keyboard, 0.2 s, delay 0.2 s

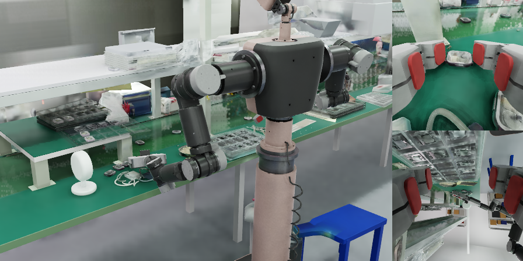R 328 741 2121, -74 59 -33, 41 1 -91, 105. L -247 839 1916, -23 36 90, 97 0 24, 44. Base. Camera 860, 0 34 94, 100 0 0

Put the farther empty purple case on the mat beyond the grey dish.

R> x1 L> r23 s11 x1
